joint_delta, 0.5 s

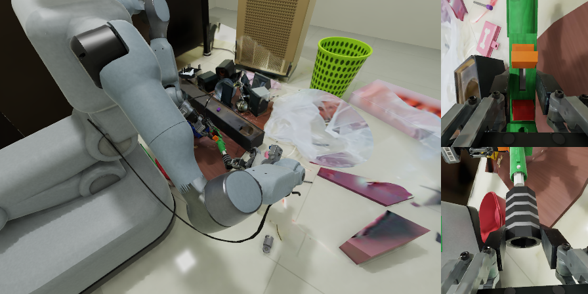R joints -55 32 -6 74 39 -30 -74, 288 -247 170, -13 82 -56, 56 -41 -72, 37. L joints -14 -72 120 -97 -36 10 -35, 372 -62 132, 40 -63 -66, -73 21 -65, 26. Camera -97 -660 893, 43 53 -74, 77 -63 0

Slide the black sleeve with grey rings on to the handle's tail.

R549499434499533492524463 L506509487500512507509474
